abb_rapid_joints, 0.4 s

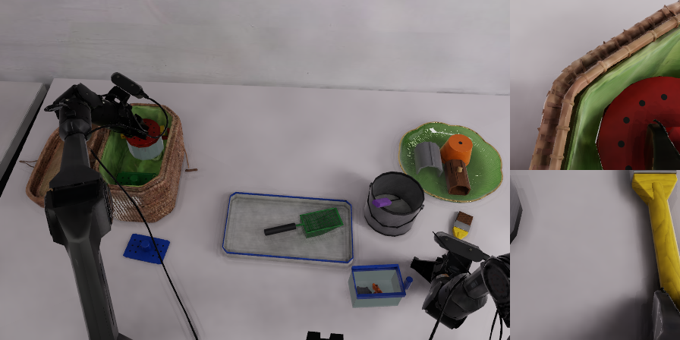R joints 19 99 -14 53 -44 -10, 293 -321 13, 69 -33 -65, -43 -90 1, 12. L joints 21 136 -125 -33 62 64, 571 375 102, 49 -33 -81, -58 -82 -2, 18. Camera -217 56 957, 62 4 -78, 6 -100 0
T_ROB_R: MoveAbsJ [19.0,99.5,-14.4,52.6,-43.7,-10.5], vmax, fine, tool0;
T_ROB_R: g_MoveTo 12.0;
T_ROB_L: MoveAbsJ [20.6,136.0,-125.2,-33.1,62.4,64.1], vmax, fine, tool0;
T_ROB_L: g_MoveTo 18.0;

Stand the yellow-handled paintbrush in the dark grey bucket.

T_ROB_R: g_MoveTo 0.0;
T_ROB_L: MoveAbsJ [20.2,138.8,-129.0,-32.2,64.7,63.2], vmax, fine, tool0;
T_ROB_L: g_MoveTo 0.0;
